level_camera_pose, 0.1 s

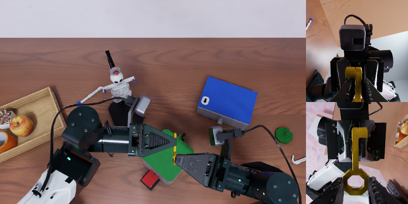R 51 516 117, -95 -12 28, -4 96 28, 27. L 33 505 155, 100 4 -3, 3 -96 -28, 5. Camera 803, -1 90 44, 100 1 0
R513629279405488528496596528027 L508626289600504497503404472005

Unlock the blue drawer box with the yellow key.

R513629279405488528496596528018 L508626289600504497503404472000
